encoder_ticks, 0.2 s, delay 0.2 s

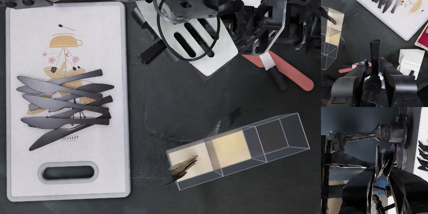R joints -1 -8 61 7 -52 87, 30 -49 222, 12 99 0, -1 0 -100, 14. L joints 1 29 -42 2 103 -35, 3 -17 238, 0 -1 -100, 78 62 0, 20. Camera -116 -2 709, 7 -2 -100, 0 -100 2
2032,1954,2738,2127,1454,3040,14,2058,2382,1565,2067,3217,1649,20

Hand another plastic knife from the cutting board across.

2032,1954,2738,2127,1453,3040,0,2050,2343,1600,2069,3225,1643,20
